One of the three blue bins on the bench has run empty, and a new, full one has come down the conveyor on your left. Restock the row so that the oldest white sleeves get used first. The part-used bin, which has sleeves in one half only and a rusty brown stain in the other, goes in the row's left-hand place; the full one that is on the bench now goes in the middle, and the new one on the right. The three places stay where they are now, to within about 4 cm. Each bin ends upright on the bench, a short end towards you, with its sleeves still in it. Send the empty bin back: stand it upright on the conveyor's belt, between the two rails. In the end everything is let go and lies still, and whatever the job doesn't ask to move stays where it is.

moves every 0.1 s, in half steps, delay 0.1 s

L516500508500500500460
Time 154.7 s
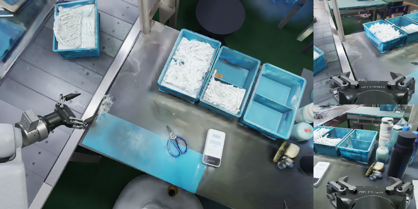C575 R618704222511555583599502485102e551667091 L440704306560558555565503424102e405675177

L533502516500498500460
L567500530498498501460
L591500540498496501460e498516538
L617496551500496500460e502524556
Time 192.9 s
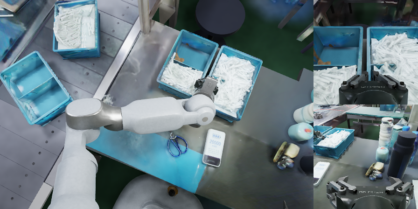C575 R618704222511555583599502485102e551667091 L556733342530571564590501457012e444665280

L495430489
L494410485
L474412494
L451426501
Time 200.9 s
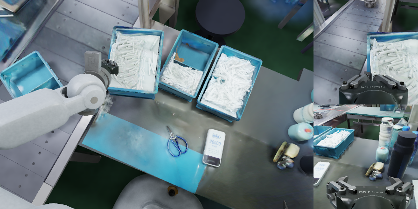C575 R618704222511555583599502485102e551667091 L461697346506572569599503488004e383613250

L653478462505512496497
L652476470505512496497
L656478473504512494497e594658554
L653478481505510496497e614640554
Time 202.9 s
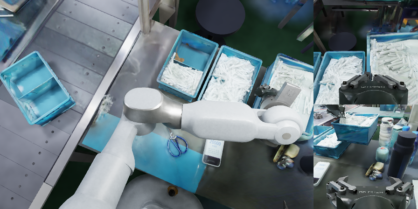C575 R618704222511555583599502485102e551667091 L601701323530572563590501456004e487653284

L510588509
L502600504
L503592503
L508564503
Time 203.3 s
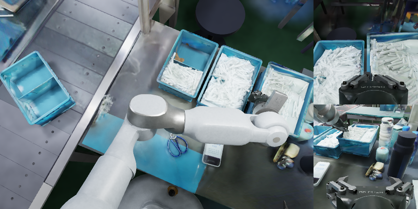C575 R618704222511555583599502485102e551667091 L601721324529572563590501457004e489658281

L506546504
L509522507
L509512505
L508502503
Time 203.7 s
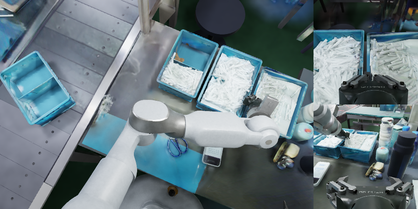C575 R618704222511555583599502485102e551667091 L602731324529571564590501457004e489662279

L505498502
L504496500
L504496500
L504496500
L504496500
L503498501
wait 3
L502498499500500500514
L502498499500500500508
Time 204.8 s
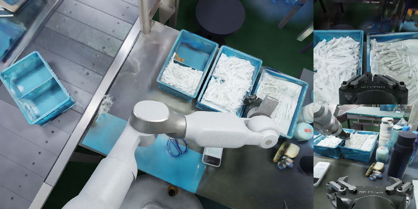C575 R618704222511555583599502485102e551667091 L602731325530571564590501457005e490662278

L500500500500500500506
L496506500
L496506500
L496504500
L494488496
L495472493
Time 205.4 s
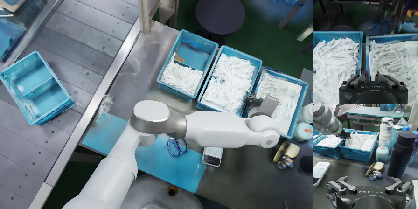C575 R618704222511555583599502485102e551667091 L602730325530571564590500457012e490661279

L499442487
L498422486
L500422485
L501430482
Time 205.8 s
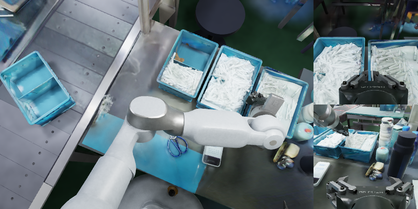C575 R618704222511555583599502485102e551667091 L601720323529571564591501458012e488659281

L501452487
L503464492
L500484496
L502492499e500488506
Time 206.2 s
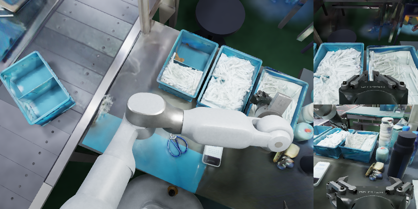C575 R618704222511555583599502485102e551667091 L601711321530571564590501457012e488656283

Le500490504
L501496502
hold
L484494503500500500540
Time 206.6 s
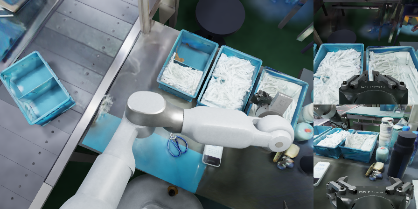C575 R618704222511555583599502485102e551667091 L601710321530571564590501457012e487655284

L467490505500502500540
L435480510500500500540
L412472509500500500540
L402468509500502500528
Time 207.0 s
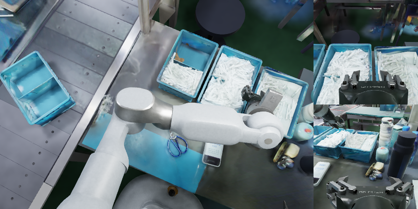C575 R618704222511555583599502485102e551667091 L590708323529571564591501458060e478654286

L401466507499502498515
L415470505
L432476503e427472511
L455484497e450472510
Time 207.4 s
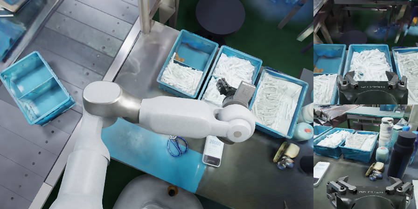C575 R618704222511555583599502485102e551667091 L571703326529571564591501458081e459652290

L470484502
L488494497
L496498500
hold
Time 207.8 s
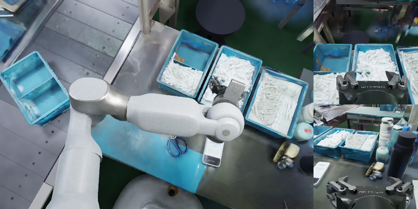C575 R618704222511555583599502485102e551667091 L565700326530571564590500457081e453648291

hold
hold
hold
hold
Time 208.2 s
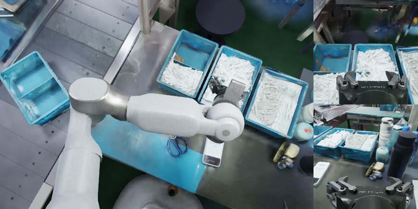C575 R618704222511555583599502485102e551667091 L565700326530571564590500457081e453648291

hold
hold
hold
hold
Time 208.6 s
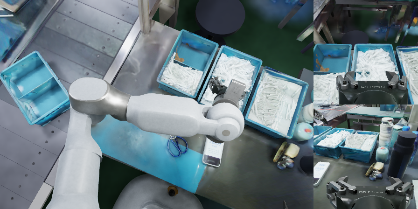C575 R618704222511555583599502485102e551667091 L565700326530571564590500457081e453648291

hold
hold
hold
hold
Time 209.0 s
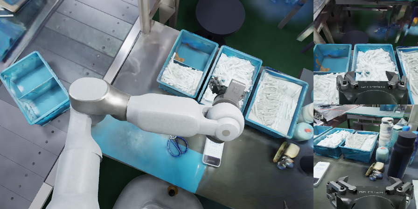C575 R618704222511555583599502485102e551667091 L565700326530571564590500457081e453648291

done
